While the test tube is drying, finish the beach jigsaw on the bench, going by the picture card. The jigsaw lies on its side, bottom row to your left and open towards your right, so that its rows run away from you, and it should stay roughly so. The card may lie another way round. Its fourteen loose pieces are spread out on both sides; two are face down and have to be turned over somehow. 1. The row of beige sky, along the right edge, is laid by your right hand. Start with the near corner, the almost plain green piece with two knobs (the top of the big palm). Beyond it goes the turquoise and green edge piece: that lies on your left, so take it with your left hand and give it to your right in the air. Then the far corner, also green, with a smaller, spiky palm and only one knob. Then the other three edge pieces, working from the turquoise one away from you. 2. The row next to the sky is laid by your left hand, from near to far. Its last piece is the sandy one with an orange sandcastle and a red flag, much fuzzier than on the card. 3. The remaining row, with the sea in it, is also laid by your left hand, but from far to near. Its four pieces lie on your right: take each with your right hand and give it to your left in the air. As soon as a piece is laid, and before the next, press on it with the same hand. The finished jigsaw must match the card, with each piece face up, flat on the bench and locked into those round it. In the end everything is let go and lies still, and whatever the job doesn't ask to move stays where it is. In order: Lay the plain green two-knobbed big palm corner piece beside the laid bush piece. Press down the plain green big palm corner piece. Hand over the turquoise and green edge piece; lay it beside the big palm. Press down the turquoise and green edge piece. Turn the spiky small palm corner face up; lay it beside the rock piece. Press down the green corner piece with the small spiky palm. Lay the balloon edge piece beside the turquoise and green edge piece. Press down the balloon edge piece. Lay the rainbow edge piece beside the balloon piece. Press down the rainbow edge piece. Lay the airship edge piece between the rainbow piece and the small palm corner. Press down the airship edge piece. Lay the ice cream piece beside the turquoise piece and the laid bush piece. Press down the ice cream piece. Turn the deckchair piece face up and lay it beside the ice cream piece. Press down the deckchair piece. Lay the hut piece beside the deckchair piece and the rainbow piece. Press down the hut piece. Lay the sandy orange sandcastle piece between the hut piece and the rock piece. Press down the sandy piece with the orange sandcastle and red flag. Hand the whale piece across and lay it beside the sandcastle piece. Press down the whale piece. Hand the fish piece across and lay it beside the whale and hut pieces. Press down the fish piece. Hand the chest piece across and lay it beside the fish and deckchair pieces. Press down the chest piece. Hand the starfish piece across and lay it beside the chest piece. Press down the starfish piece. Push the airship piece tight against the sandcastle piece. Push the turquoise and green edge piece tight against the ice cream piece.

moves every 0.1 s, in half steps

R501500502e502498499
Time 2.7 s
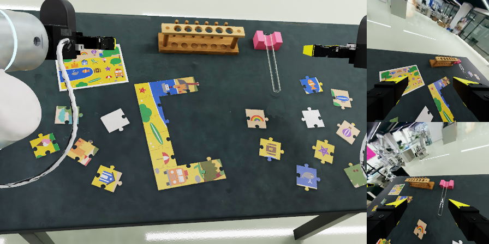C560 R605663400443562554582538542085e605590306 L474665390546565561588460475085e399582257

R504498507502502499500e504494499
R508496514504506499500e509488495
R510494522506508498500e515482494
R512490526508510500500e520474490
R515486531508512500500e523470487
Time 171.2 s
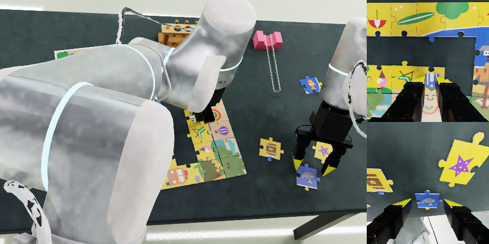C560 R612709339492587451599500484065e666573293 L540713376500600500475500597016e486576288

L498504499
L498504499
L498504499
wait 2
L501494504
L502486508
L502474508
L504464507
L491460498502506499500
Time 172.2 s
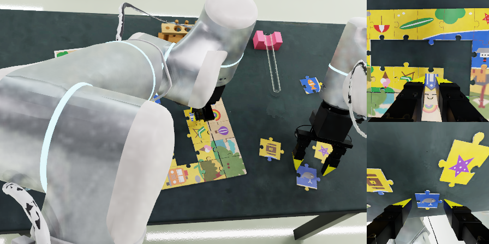C560 R612709339492587451599500484065e666573293 L539710376499600499476501597016e484575287

L475458493502510499500
L435458469502520499500
L404456455501528498500
L379464441499530498540
L366472441501530498540
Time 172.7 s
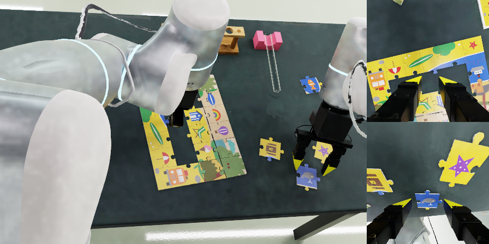C560 R612709339492587451599500484065e666573293 L520704366498600500503500600039e470566279

L363482435499530496536
L360486432497530497517
L363490437499530496506
L368492438501530496500
L382508442501524496500
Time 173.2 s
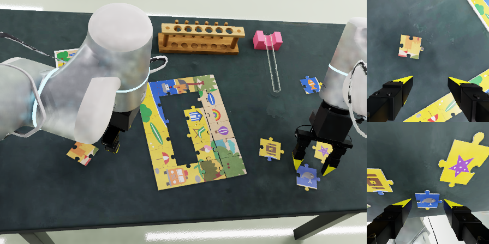C560 R612709339492587451599500484065e666573293 L488704350498600500537500593065e447559268

L394522449499520496500
L420530461497514497500
L440532472499508498500
L466520485
L485510490
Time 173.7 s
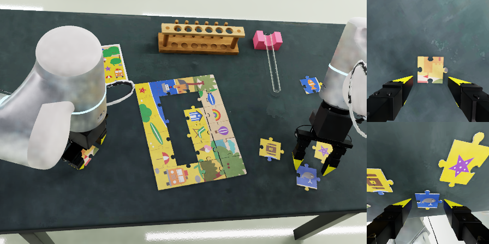C560 R612709339492587451599500484065e666573293 L473710342499600500547501588065e436560264

hold
hold
L501496502
L502496501
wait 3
L501504504500502500491
L501508504499502498491
L501510504499502498495
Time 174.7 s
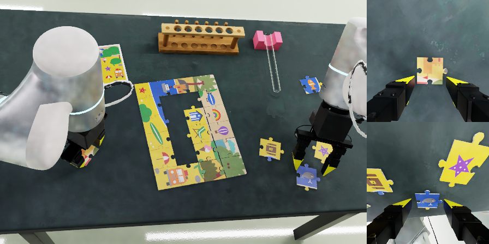C560 R612709339492587451599500484065e666573293 L473711343500600500548500588058e435561265

L500512500
L500512500
L500510500
L499510498
L500506500
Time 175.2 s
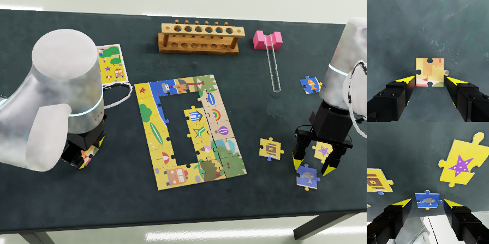C560 R612709339492587451599500484065e666573293 L473712343500600500548500588058e435561266

L502504499
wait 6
L500502500
hold
hold
hold
hold
hold
L500502500500500500488
L500502500500500500488
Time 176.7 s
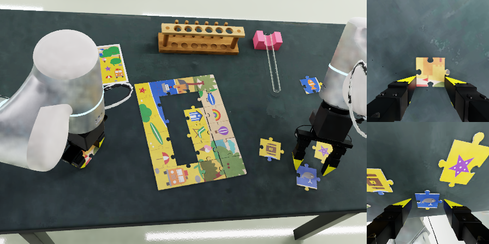C560 R612709339492587451599500484065e666573293 L473713343500600500548500588052e435562266

L499500498500500500494
L499500498500500500494
L499500498500500500494
L499500498500500500504
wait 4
L499492504
L499484511
L501470510
L501460510
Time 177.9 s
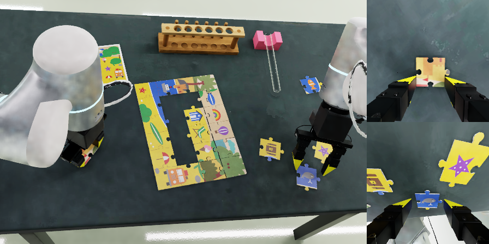C560 R612709339492587451599500484065e666573293 L473711343500600499548501588052e435561266

L516458520504494501500
L528464532504488501500
L562464555502478501500
L591462572502470499500
L617472589502468501500
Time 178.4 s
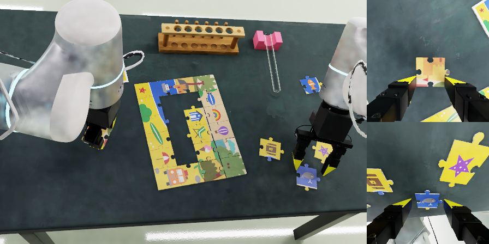C560 R612709339492587451599500484065e666573293 L484702354501600499526500597052e443560268

L627486593502466501500
L631498593503466503500
L630504590501466504500
L624512585501468504500
L617520583501470504500
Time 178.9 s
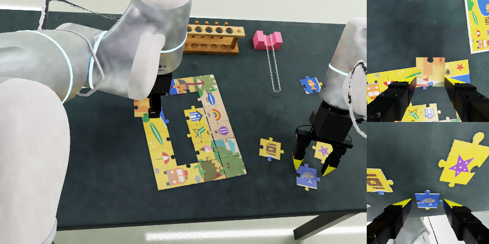C560 R612709339492587451599500484065e666573293 L512701375501600500489500599052e466567281

L596534566501478504500
L578542555501484502500
L548538530501488502500
L526528518501494502500
L512514507
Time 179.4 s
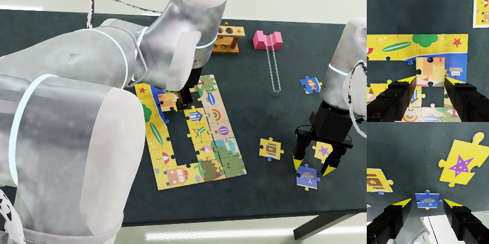C560 R612709339492587451599500484065e666573293 L526708384500600500477500597052e479576289

L504504505
hold
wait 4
L509502502
L518502505
L539506512
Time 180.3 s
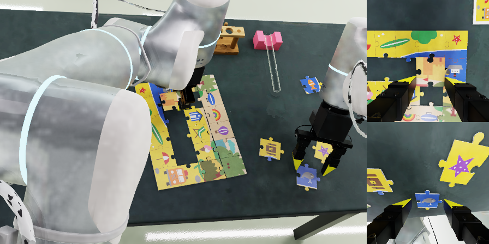C560 R612709339492587451599500484065e666573293 L528708386500600500476500597052e481578290

L556510519
L564514519
L563516517
L545518510
L529518506
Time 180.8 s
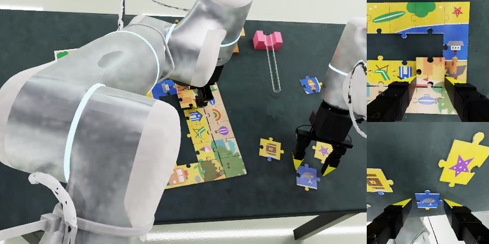C560 R612709339492587451599500484065e666573293 L539711390500600501476499597052e488583293

L513514502
L506508500
L504502499
hold
L504500499
L504500501
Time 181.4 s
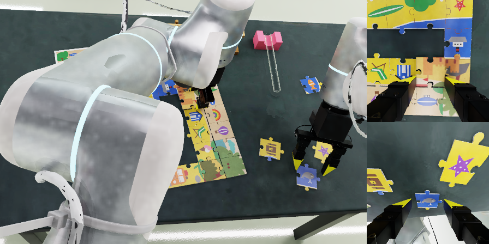C560 R612709339492587451599500484065e666573293 L540712390500600500476499597052e489585293

hold
hold
hold
hold
L502500499500502500500
L504498499
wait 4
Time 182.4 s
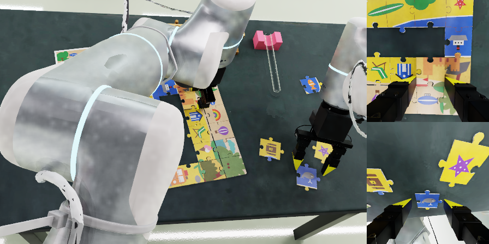C560 R612709339492587451599500484065e666573293 L541712390500600500477500597052e489585294

L500500500498502501514
hold
L501498504500500500496
L500502500500500500488
L500502500500500500493
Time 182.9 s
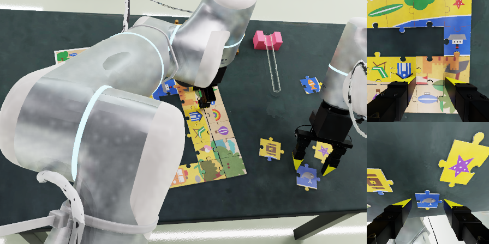C560 R612709339492587451599500484065e666573293 L541712390500600500478500597053e489585294

hold
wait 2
L499496498500500500506
L500490500500500500506
L500492500
L501492502
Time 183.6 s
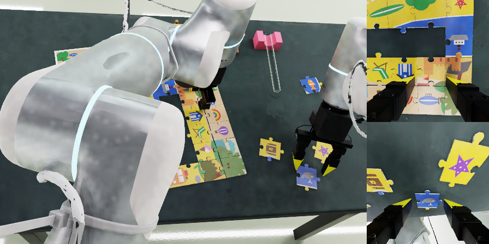C560 R612709339492587451599500484065e666573293 L541713389499600499478501597058e489585294

L501492504
L501492504
L501492504
L501492504
L501494502
L501496502
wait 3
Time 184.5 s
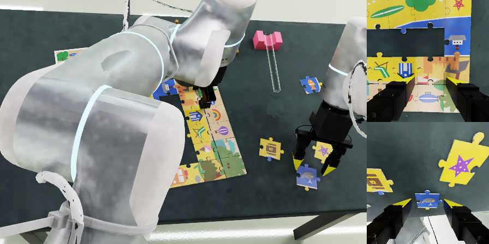C560 R612709339492587451599500484065e666573293 L541712390500600500478500597058e489584293

L492500502500500500460
L484498502500500500460
L474500503500500500472
L466502504500500500491
L470508503
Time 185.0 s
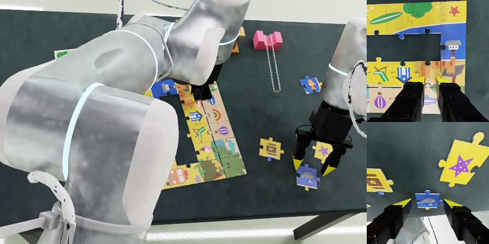C560 R612709339492587451599500484065e666573293 L538711391500600500478500598017e487584293

L477512498
L486514496
L492514494
L493514496
L494514495
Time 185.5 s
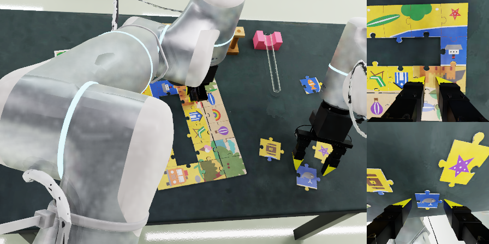C560 R612709339492587451599500484065e666573293 L536712390500600500478500597017e486584293

L494514495
L494512495
L494510495
L496510495
L496510495
L496510495
L496510495
L497508497
